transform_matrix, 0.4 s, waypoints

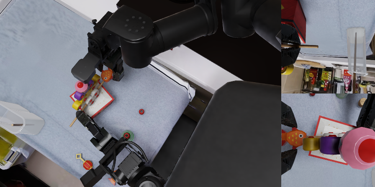R 409 -124 124, 2 17 -99, 100 -1 2, 48. L 408 37 121, 92 -18 -34, 34 0 94, 5. Camera 176 27 926, 12 -19 -97, -84 -55 0
right matrix: 0.008 1.000 0.020 0.409 0.985 -0.011 0.171 -0.124 0.171 0.018 -0.985 0.124; gripper: 0.048
left matrix: 0.170 0.344 0.923 0.408 0.983 0.003 -0.183 0.037 -0.065 0.939 -0.338 0.121; gripper: 0.005

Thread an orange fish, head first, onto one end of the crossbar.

right matrix: 0.009 1.000 0.018 0.409 0.985 -0.012 0.171 -0.113 0.171 0.016 -0.985 0.123; gripper: 0.003
left matrix: 0.170 0.344 0.923 0.408 0.983 0.004 -0.183 0.037 -0.066 0.939 -0.337 0.121; gripper: 0.000
